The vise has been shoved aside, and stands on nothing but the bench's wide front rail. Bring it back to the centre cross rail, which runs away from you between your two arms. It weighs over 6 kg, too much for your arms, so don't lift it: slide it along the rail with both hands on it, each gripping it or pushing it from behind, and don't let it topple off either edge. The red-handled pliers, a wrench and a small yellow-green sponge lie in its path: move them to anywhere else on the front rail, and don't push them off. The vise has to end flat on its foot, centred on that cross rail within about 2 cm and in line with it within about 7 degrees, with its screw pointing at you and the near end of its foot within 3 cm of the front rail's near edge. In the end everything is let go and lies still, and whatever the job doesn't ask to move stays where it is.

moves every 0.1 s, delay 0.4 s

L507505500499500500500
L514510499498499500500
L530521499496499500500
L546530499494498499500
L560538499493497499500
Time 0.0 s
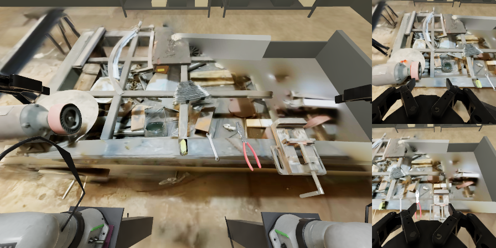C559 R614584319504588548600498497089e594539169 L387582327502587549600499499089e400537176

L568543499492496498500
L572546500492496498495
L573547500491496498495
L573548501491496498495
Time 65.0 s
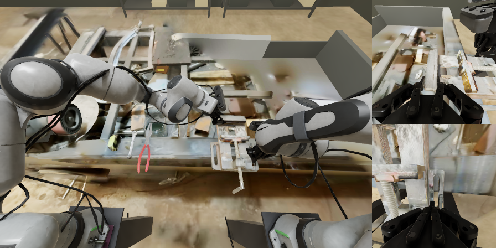C559 R573674303488598481599512498001e592512251 L545666356567574499500499400038e410566313

R467499504 L471499497501501503490
R469500504 L473498497502500503490
R472500503 L476497497502500503490
R473500503 L477498497502500503490
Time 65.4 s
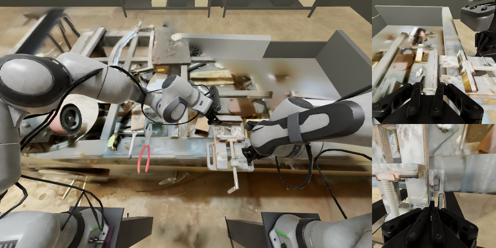C559 R568673303488598482599512498001e591512250 L540666356567574499500498400038e406565314

R474500504 L477498498502500503490
R475500504 L479498498502500503490
R476500504 L480498498502500503490
R477501504 L480499498502500503490
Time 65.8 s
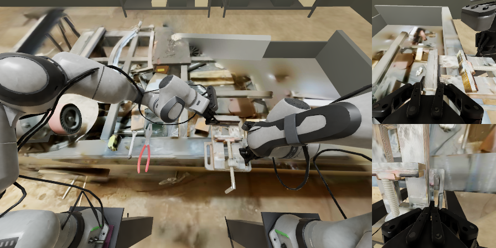C559 R565673302488598482599512497001e590512250 L537666356567574498500498400038e404564314

R477501504 L480499498502500503490
R500500500500500500499 L500500500500500500490
hold
hold
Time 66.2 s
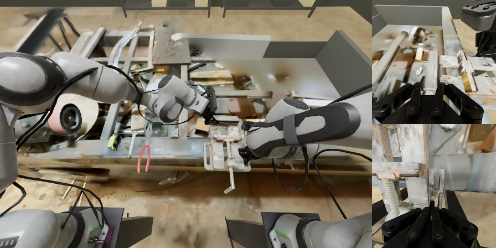C559 R565673302488598482599512497001e590512250 L537666356567574498500498400038e403564314

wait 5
R497500501 L498500500
R495500501 L496501500
R489500502 L491501500
R484500502 L486502500
R477500503 L480502500
R470500503 L474502501
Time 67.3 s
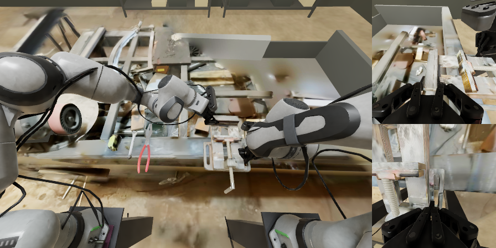C559 R565673302488598482599512497001e590512250 L537666356567574498500498400038e403564314

R463500504 L467503501
R459500505 L463503501
R456500506 L462502501
R455501506 L461502500
R455501506 L463501500
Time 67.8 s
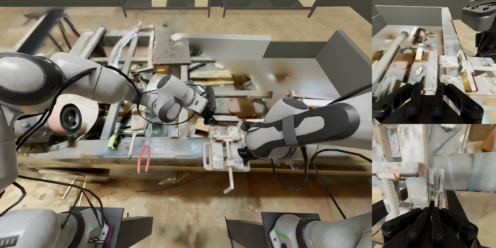C559 R563673302488598482599512497001e590512250 L535666356568574498500498400038e401565314

R456502506 L463501499
R455502506 L461501499e474487493
R450501507e479506510 L456502499
R446501507 L452503499501499502490
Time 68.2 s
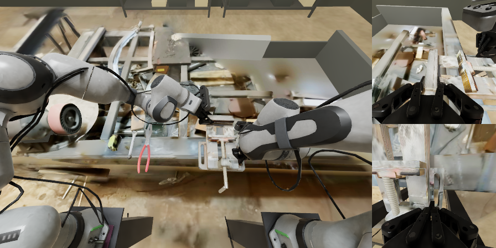C559 R557673302489598482599511498001e588513250 L529666356568573498500497400038e396565314

R447501506 L455501499
R451501506499500502499 L457502498502499503490
R453501505 L459503498502499503490
R454501505 L460504497502499503490
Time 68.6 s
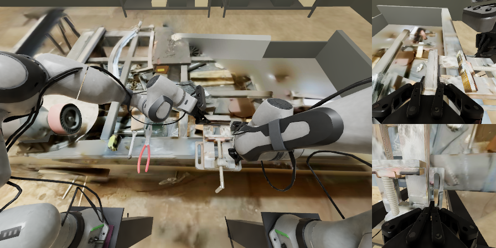C559 R552673302490598482599510498001e586513251 L524666357569573497500497400038e391564314

R453501506 L460503497502500503490
R452501505 L460501497502500504490
R451501505 L459502497502500504490
R451501504 L459502497502500504490
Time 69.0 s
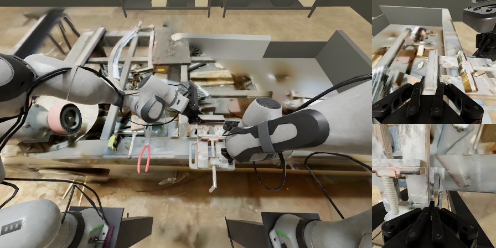C559 R546673303490598482600510499001e583514252 L517666357569572498501496400038e385564313

R450501504500501503500 L457503496502500504490e475485487
R447500504500500503500 L453503496502499504490
R445500504500500503499 L452503497502500504490
R447501504500501503499 L454503497502500504490
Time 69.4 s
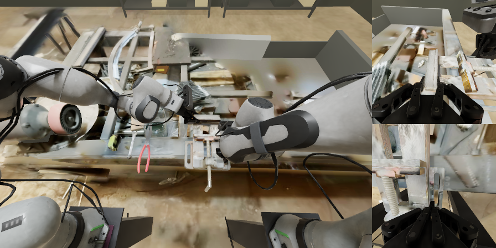C559 R541673303491598482600509499001e580515253 L513666357569572498501496400038e380564311

R449501504499501503499 L457503497502500504490
R450501504499501503500 L459502496502500504490e477485485
R447500504499501503500 L454502496502500504490
R445501504500501503500 L454501497502500504490
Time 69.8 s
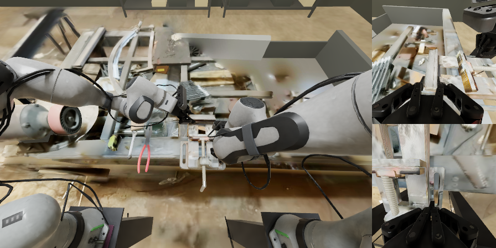C559 R534673303491598482600510500001e578516254 L505666358570572498502496400038e374563310

R446501503500501503499 L455502497502500504490
R448501503499500503499 L457503496502500504490
R449501503499500503500e480510510 L458501496502500504490e477484482
R444501504499501503499 L452502496502500504490
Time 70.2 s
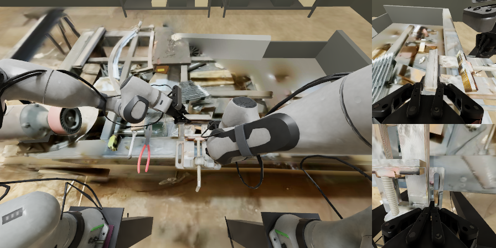C559 R528673304491598482600510500001e576516255 L499667358570572499502496400038e370563308

R442501504500500503500 L452501496502500504490
R446502503500500503499 L455503496502501504490
R451502501 L461502496502501504490
R457503500 L466503496502501504490
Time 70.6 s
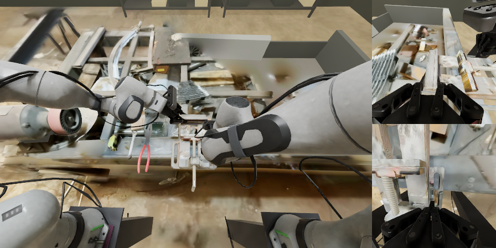C559 R523673304491598482600510500001e573517255 L493667358570572499502496400038e365563306

R461503499 L469505496502501504490
R463503499 L473503496502501504490e490487488
R462502499 L471503496502501504490
R463502497 L471504496502501504490
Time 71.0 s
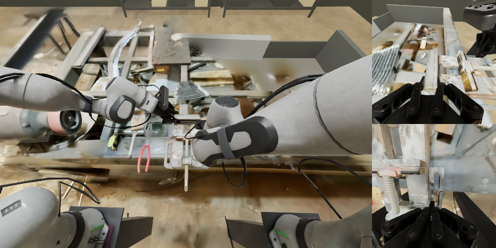C559 R516673304490598482599510501001e571518256 L486667358570572499503496400038e359563303

R464503498 L475502496502501504490
R466503498 L478500496502501504490
R468503498 L480500496502501504490
R470503497 L481501496502501504490
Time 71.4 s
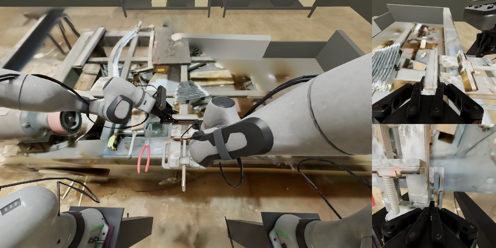C559 R513673304490598482599510500001e570519256 L483667358570572499503496400038e357563302

R471503496 L482501496502501504490
R471503495 L482501496502501504490
R500500500500500500499 L500500500500500500490
hold
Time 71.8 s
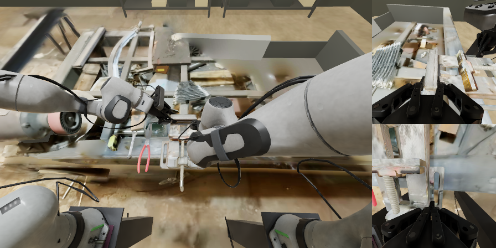C559 R512672304490598482599510500001e569519256 L482667358570572499503496400038e356563301

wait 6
R506500494
R513500489502501500499
R516499474503501499499
R516498461505501499499
R507497451507501500499
R498497445508501500499
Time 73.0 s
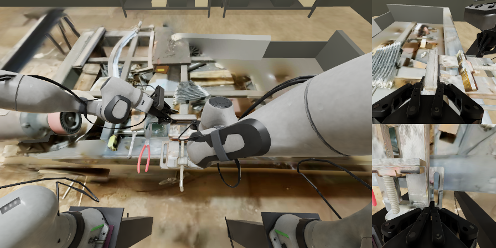C559 R513673303490598482600510500001e570519255 L482667358570572499503496400038e356563301

R482498457508501500499
R471499472507501500499
R470501493506501500499
R474503507505502500499
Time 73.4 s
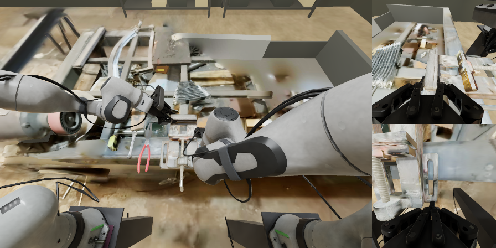C559 R515673292491599487600509500001e572517251 L482667358570572499503496400038e356563301

R482506516503502500499
R487509520
R492511521
R495512521
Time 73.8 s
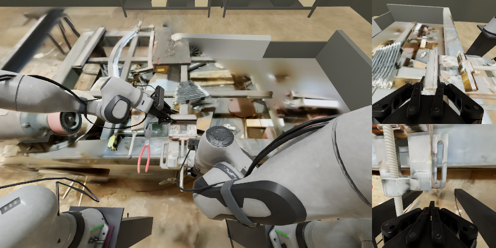C559 R508671284492599493600509500001e572516247 L482667358570572499503496400038e356563301

R496511516
R497510512
R497509509
R498508507
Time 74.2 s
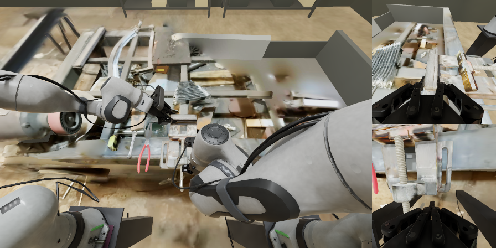C559 R506671288491599494600509498001e570516248 L482667358570572499503496400038e356563301

R498507507
R498507506
R498505504
R499503502
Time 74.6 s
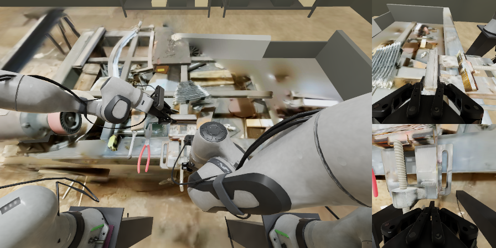C559 R505672290491599494600509497001e569517249 L482667358570572499503496400038e356563301

hold
hold
hold
R500498502 L500500501
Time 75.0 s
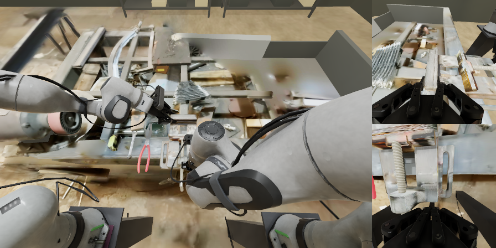C559 R505674291492599494600508498001e567518250 L482667358570572499503496400038e356563301

R500499504 L500500502
R500501509 L500500506
R500502513 L500500510
R499503520 L500499515
R499503526 L500499520
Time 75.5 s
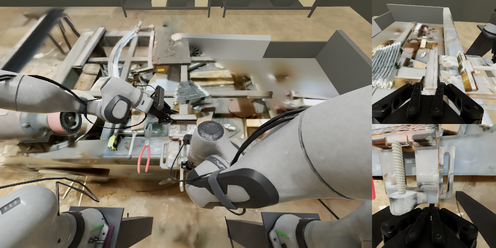C559 R505674292492600494600508499001e567518251 L482667358570572499503496400038e356563301

R499504533 L500499525
R499504539 L501500529
R500503543 L501500532
R500504546 L502500533
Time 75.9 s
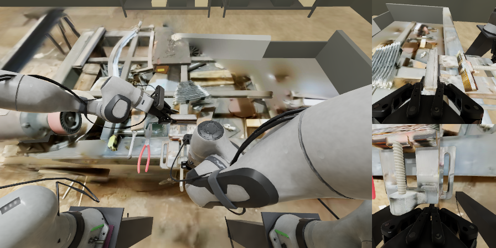C559 R505674292492599494600508500001e567519251 L482667358569572498502495400038e356564301

R500501545 L500498532
R500501544 L502499531
R500499543e495507515 L503500530
R499501545 L501499532
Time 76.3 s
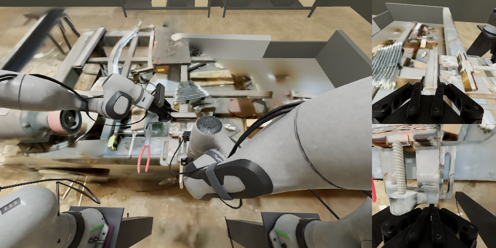C559 R505674297492599493600508500001e566519253 L482667363569572497502495400038e356566302

R500499541 L500498528
R500499539 L501499526
R500499535 L501498523
R499501534 L502498521e508502506
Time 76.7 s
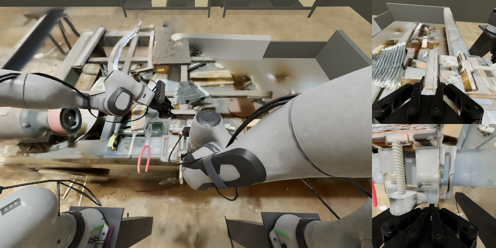C559 R505674301492599493600508500001e565520255 L482667368569572497501495400038e356568303

R499502532 L503499520
R499503533 L502499520
R499503533 L504500520501500500490
R499502532 L503499520e509502506
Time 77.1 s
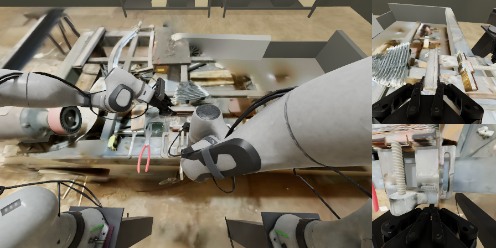C559 R505674305492599492600508499001e565521256 L482667371569572498502495400038e357570304

R499502533503502500499 L502499521e509502506
R500502534503502500499e495507513 L501498521
R500502534503502500499 L501497522
R500501534503502501499 L500497522502498499490
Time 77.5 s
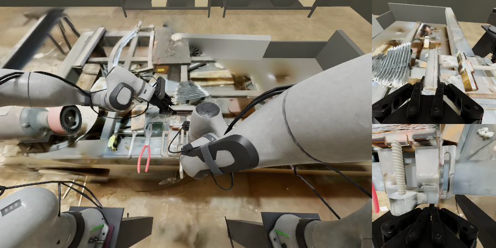C559 R504674306492599492600508499001e565521257 L482667373569572497501494400038e358570305

R499501533503502501499 L500496521502498499490
R500500530503502501499 L499495517
R500500500500500500499 L500500500500500500490
hold
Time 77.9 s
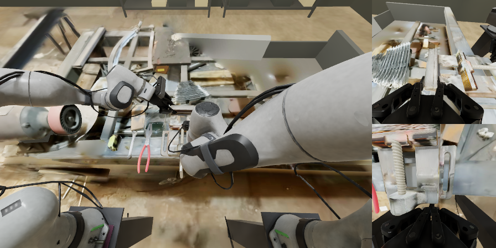C559 R504674308492599492600508499001e564521257 L482667374569572496500494400038e358570305

L500499499
L499498499
L499498498
L499498498
L499498498
L499498498
L499498498
L499498498
L499498498
L499498498
L499498498
L499498498
L499498498
L499498498
L499498498
L499498498
R503497493 L499498498500500500528
R507495487 L499497498500500500528
R509483482 L499497498500500500528
R510470479 L499498500500500500521
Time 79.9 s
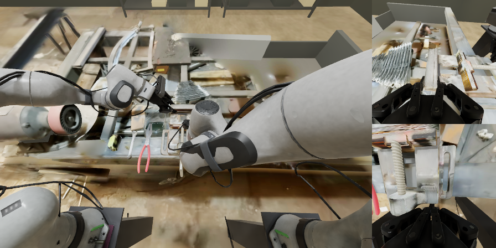C559 R504674308492599492600508499001e564522258 L482667374569572496500494400038e358571305

R509445479 L495494502501500500512
R509425479 L491489504
R509415479 L484480504
R511413479499503500499 L477473503
